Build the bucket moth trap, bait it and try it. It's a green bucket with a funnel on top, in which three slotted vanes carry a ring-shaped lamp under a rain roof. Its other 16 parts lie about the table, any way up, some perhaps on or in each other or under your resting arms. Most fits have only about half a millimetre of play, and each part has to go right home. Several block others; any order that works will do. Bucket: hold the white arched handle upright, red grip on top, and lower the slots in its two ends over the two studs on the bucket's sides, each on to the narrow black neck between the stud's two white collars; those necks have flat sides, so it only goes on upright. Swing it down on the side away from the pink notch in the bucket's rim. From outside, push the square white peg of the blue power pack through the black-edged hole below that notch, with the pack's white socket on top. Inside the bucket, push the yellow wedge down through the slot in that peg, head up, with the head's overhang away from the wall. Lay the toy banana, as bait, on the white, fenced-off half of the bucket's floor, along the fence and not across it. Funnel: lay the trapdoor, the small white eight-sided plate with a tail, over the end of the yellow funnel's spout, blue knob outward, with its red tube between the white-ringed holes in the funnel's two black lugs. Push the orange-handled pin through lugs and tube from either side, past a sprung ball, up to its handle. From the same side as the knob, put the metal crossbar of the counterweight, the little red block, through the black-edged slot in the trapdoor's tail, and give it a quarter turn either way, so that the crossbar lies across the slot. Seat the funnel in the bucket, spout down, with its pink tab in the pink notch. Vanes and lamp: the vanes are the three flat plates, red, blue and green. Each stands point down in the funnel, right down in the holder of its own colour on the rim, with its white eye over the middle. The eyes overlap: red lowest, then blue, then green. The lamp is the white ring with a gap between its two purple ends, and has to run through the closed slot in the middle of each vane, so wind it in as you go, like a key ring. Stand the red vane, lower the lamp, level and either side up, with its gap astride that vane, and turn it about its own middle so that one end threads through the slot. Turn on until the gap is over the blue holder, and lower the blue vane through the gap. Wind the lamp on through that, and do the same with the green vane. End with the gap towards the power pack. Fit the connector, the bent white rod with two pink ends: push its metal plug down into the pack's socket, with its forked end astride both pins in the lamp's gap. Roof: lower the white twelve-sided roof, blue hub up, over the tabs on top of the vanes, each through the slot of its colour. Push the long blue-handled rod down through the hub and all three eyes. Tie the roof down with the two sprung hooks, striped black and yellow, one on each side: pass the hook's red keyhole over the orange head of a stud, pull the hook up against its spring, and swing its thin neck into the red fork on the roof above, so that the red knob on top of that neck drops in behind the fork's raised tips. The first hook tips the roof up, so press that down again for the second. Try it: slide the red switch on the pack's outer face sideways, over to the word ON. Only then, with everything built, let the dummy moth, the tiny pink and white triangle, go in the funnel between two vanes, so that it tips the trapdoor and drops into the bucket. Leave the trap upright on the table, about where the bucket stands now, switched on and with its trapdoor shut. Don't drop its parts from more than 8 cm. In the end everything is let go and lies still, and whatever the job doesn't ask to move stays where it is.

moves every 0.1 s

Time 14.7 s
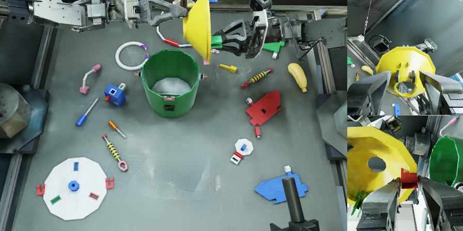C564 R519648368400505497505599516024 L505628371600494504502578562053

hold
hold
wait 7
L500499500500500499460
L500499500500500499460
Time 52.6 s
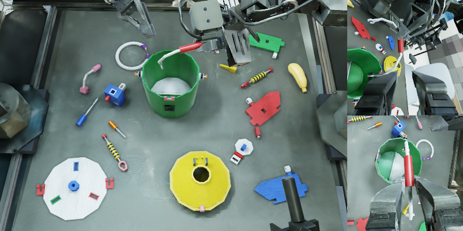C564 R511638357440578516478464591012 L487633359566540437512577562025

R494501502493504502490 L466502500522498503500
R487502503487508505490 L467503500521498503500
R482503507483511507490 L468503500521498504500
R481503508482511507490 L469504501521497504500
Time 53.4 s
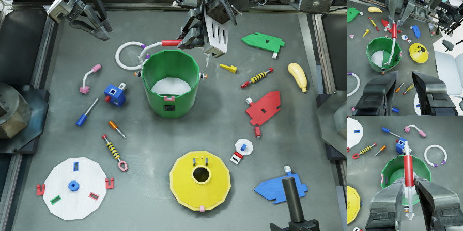C564 R501641361431572505501495600012 L465630358567568470507534594025

R493511504493505503490 L481507499513499504500
R498514502496503501490 L483507500511498504500
R501516501 L483508502511498504500
R502517500 L483508501512499504500
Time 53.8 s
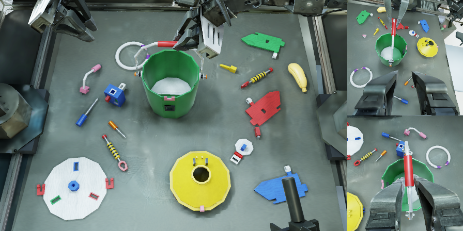C564 R499644362429570504505500600012 L458629357567573483505518598025

R502512500 L490509501507499504500
R502510500 L492510502506499504500
R502509500 L492510502506499504500
R503509500 L492509502506499503500
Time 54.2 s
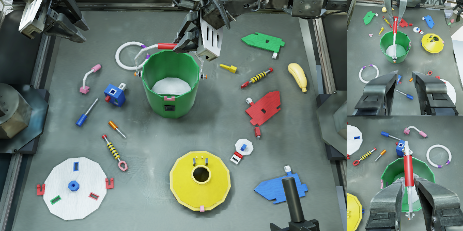C564 R499646362429570504505500600012 L454628357566574490505509599025

R503509500 L493509502505499503500
R503509500 L493509503505499504500
R502508500 L493510503505498504500
R502508500 L495510502504499504500
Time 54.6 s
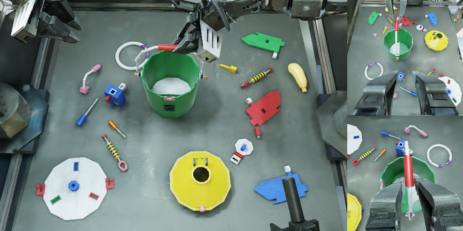C564 R499647362429570504505500600012 L451628356566575496504502600025

R503507500 L498511503502499503500
R503506500 L501511503501499503500
R503506500 L501511504500499503500
R502504499 L502511503499499504500
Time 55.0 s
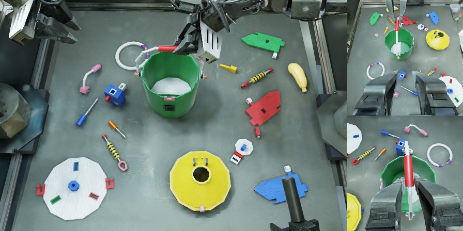C564 R499648362429570504505500600012 L450628356566575497504500600025

R502504501 L502511504499499504500
R502503501 L502509503499499503500
R501502501 L501505502
L501503501
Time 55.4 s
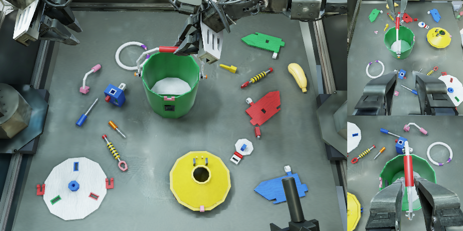C564 R500648362430571504505500600012 L451630357564577497503501600025

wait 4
R500501500
hold
R500502500
R500502500
hold
hold
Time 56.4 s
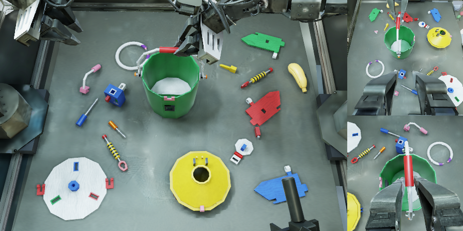C564 R500649362429571504505500600012 L451630357564577497503501600025

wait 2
R500502500
R500502500
R500502500
R500501500
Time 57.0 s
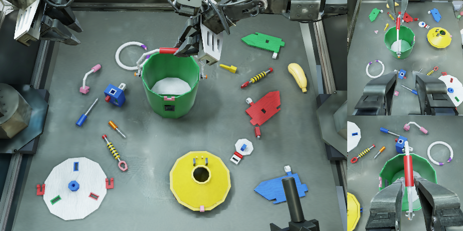C564 R500650362430571504505500600012 L451630357564577497503501600025

R500501500
R500502500
R500503500
R500503500
R500502500
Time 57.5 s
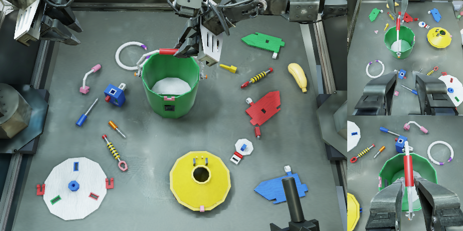C564 R500650362430571504505500600012 L451630357564577497503501600025

R500504500
hold
hold
hold
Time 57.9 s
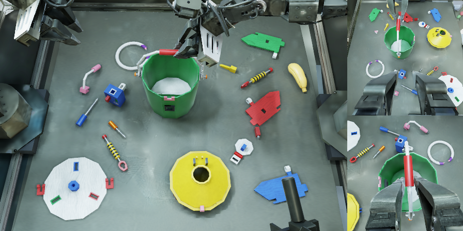C564 R500651362430571504505500600012 L451630357564577497503501600025

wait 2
R500501500
R500504500
R500504500
R501505500
R501505501
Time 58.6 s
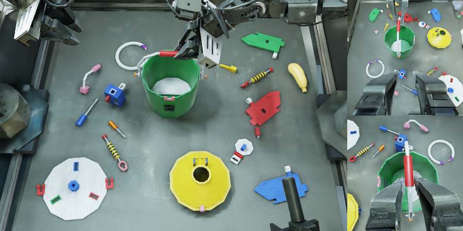C564 R500652362430571504505500600012 L451630357564577497503501600025

R500505501
R500505500
R500505501
R500503500
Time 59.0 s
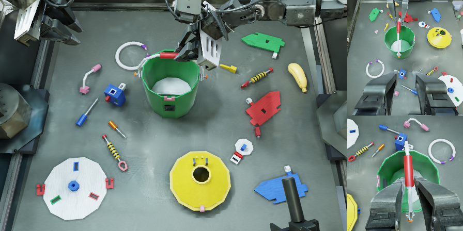C564 R500654362430571503505500600012 L451630357564577497503501600025

hold
hold
hold
hold
hold
R501502500
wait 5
R500500502497500500490
R500501504494500499490
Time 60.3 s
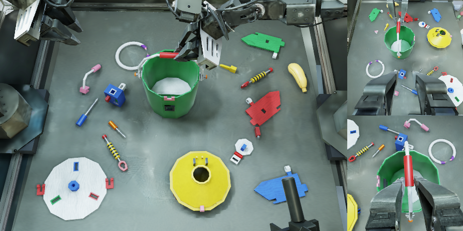C564 R500654363429571502505502600012 L451630357564577497503501600025

R500501506490500499490
R500500509487500500490
R499501511484500500490
R499502513481500500490
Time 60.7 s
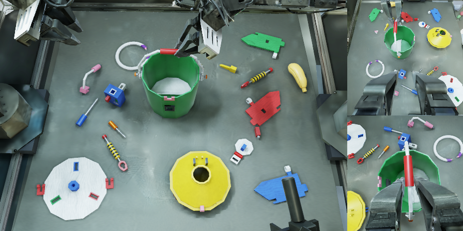C564 R500654365429570493505515599012 L451630357564577497503501600025

R499502514480500501490
R499502514479500501490
R499504513479500500490
R499505513480499500490
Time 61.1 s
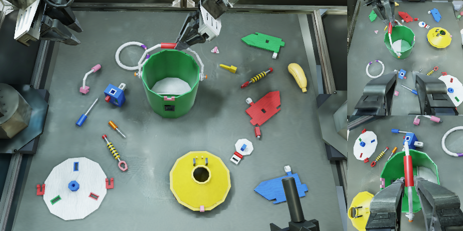C564 R500656371428565475505542591012 L451630357564577497503501600025

R500505513480499501490
R500506513480499501490
R499508510480499501490
R500508509481499501490
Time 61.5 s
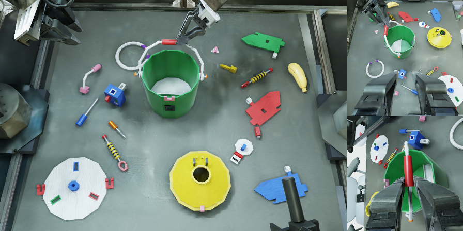C564 R500659375427555460505563577012 L451630357564577497503501600025

R500508509481499501490
R499509509481498501490
R500509508481498501490
R499509508481498501490
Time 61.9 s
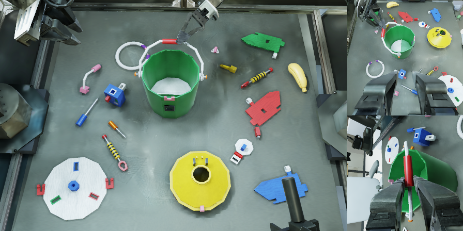C564 R501663379426542448504580560012 L451630357564577497503501600025

R499509507481499501490
R500509508481499501490
R499510506481499501490
R500510505481499502490
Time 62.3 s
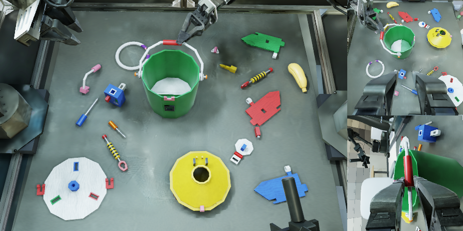C564 R501667381426527439503593538012 L451630357564577497503501600025

R500510504482499502490
R500509503482499502490
R500510503481499501490
R500510502482498502490
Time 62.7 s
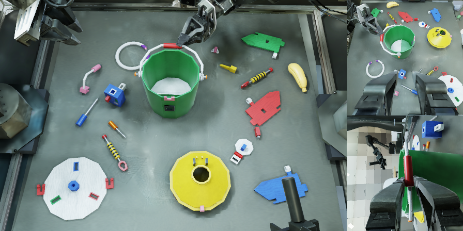C564 R501672383425511435502599514012 L451630357564577497503501600025

R500509501483498502490
R500507501486499502490
R500506500488499502490
R500502499493499501490
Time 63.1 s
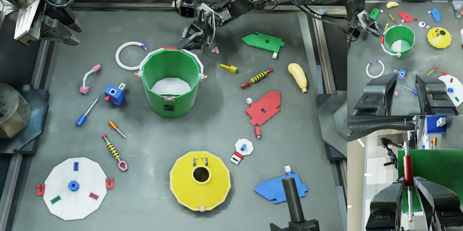C564 R501676383425497434500600495012 L451630357564577497503501600025

R500501500494499501490
R499502498493498502490
R499504498491499502490
R500502499492499502490
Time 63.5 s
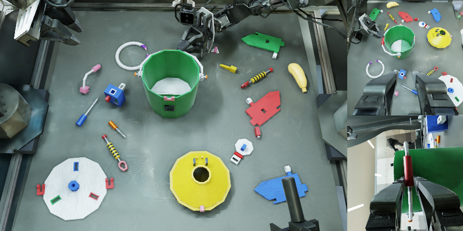C564 R501678382425490435500599485012 L451630357564577497503501600025

R500499499496499501490
R499497499
R499496499
R499496499
R500496499
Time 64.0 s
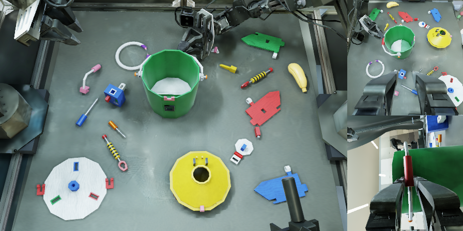C564 R501679382425488435500598482012 L451630357564577497503501600025

R500496500
R500496500
R500497500
R500497499
R500497500
R500498500
R500498500
R501498500
R500498500
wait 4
R500498500
R500498500500500501517
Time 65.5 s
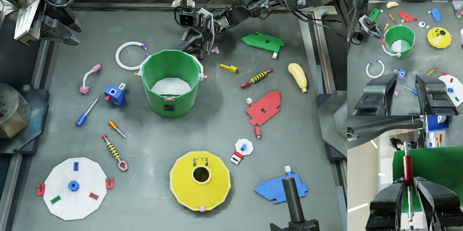C564 R501679382426488434500598482013 L451630357564577497503501600025

R500498500500500501517
R500499500500500500513
hold
hold
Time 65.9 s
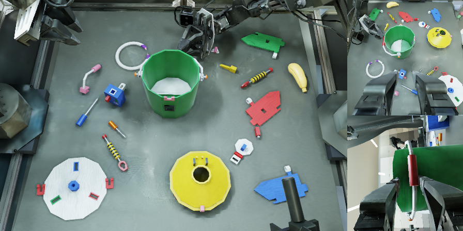C564 R501678382426488434500598482028 L451630357564577497503501600025

hold
hold
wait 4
L501504499498497493538
L501509499495494487538
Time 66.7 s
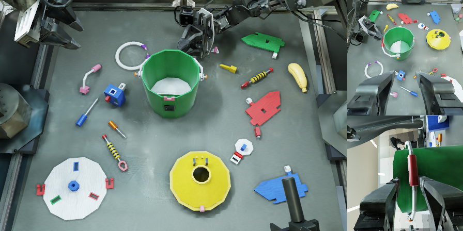C564 R501678382426488434500598483028 L451631356567574497502503600048

R509502508 L501512500493492483524
R518503517 L502514502492490482505
R526499518506500500500 L502514502492490481500
R529495517510500500500 L502514501493490481500
